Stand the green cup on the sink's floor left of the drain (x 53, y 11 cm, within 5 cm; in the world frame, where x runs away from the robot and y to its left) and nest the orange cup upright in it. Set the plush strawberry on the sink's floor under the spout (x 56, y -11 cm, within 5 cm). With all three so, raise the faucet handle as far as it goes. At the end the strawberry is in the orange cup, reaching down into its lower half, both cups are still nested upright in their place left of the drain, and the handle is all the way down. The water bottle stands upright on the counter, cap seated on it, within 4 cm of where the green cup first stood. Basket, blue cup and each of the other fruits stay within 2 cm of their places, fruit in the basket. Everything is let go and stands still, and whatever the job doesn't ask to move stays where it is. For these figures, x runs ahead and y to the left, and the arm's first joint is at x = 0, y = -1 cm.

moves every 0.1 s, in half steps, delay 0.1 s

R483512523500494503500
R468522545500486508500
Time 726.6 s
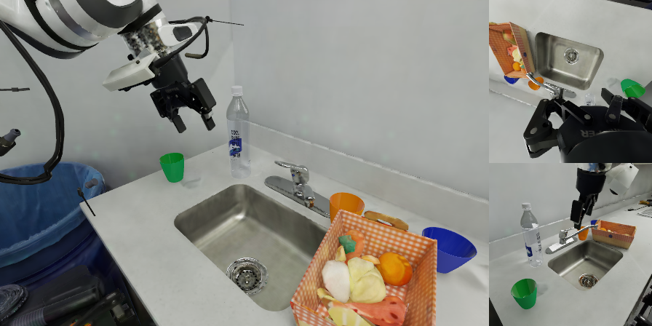C529 R473557384532595505418525551088e398464279

R456530564499482511500
R449534581501478513500
R449534590499476514500
R452532590499476514500
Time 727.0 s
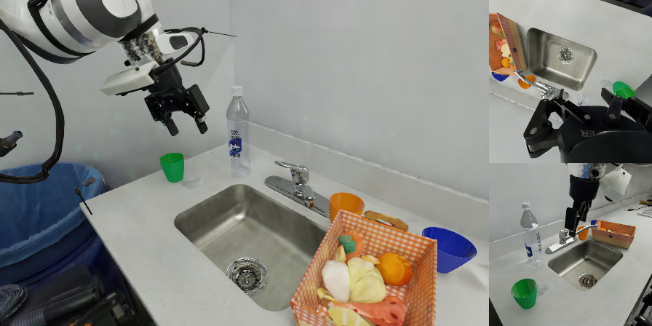C529 R467562390528596507413522545088e401464283

R453532591501476516500
R453534594501476516500
R455532590501476516500
R452532593501476516500
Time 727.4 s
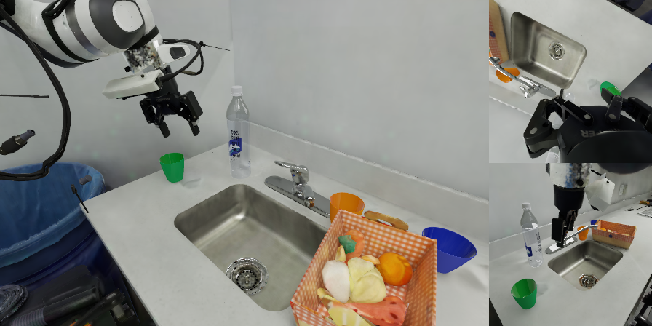C529 R459567401521597509408517534088e406464290

R451532595501476516500
R452530593501476516500
R450532594501476516500
R451534595501476516500
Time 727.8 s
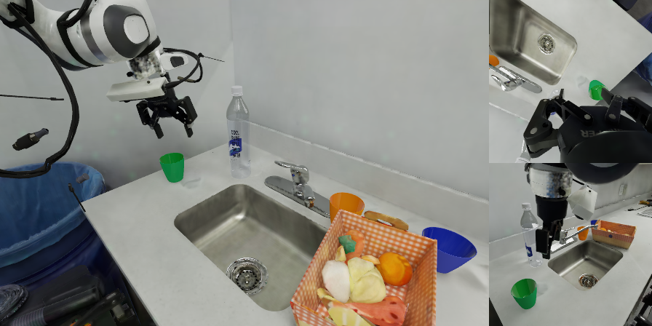C529 R452572412514599510404511524088e412466298

R452532593501476516500
R453540591501476516500
R455546587501476516500
R459546580501478516500
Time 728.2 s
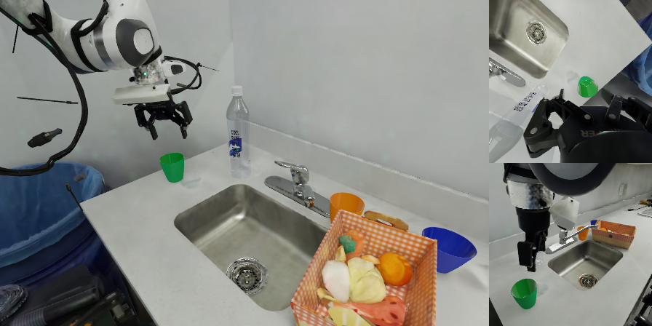C529 R444578422507599510401506513088e417469307

R470534565501484513500
R482534552502490509500
R491534538503494506500
R494532529504496504500
